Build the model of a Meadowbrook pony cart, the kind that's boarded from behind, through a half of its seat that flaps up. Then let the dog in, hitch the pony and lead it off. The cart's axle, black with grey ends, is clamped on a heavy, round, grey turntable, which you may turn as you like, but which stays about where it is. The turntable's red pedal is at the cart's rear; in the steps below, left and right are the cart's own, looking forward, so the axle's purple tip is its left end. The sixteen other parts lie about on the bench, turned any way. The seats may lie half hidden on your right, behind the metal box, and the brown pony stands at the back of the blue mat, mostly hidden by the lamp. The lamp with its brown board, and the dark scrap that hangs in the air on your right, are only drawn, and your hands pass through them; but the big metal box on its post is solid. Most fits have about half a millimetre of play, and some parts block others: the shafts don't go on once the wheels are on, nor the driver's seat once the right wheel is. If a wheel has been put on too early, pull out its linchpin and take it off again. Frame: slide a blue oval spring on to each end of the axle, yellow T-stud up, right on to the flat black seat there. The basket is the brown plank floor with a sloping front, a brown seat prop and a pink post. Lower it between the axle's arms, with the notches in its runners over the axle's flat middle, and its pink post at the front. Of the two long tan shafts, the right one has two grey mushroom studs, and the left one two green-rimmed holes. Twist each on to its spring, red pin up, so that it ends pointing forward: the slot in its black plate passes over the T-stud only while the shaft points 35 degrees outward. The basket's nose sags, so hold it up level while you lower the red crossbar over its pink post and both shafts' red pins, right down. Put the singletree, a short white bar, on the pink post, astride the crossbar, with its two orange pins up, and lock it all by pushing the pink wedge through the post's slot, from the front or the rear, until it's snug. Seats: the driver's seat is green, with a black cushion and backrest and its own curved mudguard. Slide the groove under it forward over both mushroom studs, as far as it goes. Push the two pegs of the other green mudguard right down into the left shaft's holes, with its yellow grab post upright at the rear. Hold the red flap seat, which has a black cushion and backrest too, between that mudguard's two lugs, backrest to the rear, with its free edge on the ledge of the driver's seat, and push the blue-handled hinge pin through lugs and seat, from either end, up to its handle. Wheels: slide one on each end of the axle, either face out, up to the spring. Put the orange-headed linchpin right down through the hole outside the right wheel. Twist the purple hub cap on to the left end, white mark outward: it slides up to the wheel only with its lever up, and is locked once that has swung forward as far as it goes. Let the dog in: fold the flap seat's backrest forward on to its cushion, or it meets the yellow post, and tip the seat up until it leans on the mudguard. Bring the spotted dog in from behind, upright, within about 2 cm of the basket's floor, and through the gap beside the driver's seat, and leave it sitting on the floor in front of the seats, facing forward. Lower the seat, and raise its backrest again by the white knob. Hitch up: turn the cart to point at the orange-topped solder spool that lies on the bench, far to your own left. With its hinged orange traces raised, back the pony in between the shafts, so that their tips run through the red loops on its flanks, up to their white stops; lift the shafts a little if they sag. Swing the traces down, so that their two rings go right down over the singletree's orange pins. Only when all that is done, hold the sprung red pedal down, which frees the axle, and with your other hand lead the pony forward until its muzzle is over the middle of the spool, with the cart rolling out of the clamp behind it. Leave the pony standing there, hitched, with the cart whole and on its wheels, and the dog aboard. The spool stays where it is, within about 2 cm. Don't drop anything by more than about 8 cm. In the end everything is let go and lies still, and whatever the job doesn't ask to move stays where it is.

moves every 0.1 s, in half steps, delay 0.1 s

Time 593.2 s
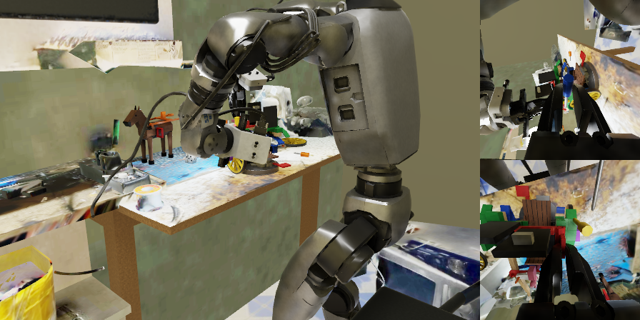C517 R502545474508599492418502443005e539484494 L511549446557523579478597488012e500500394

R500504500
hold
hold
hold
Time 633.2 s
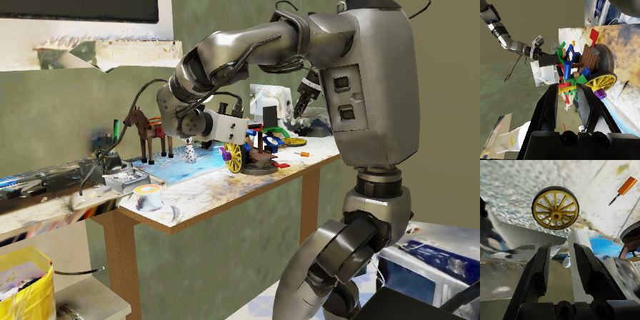C517 R543554533460591508479499402030e596488518 L502546458560525576480597484023e495505402

R505520503
R506518501
R506518501
R506518501502498498500
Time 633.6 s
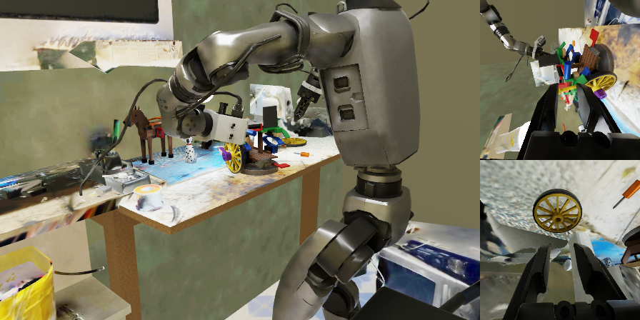C517 R543556534459591508479499402030e596489518 L502546458560525576480597484023e495505402

R506518501
R506518501
R506518501500496498500
R506518501
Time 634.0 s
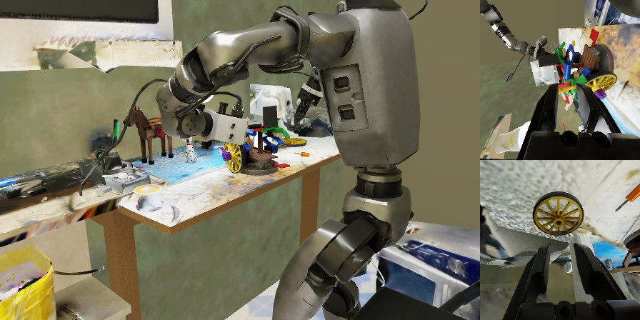C517 R544558534459591508479499402030e595490519 L502546458560525576480597484023e495505402

R508518502
R508520500
R508520500502498498500
R506516499
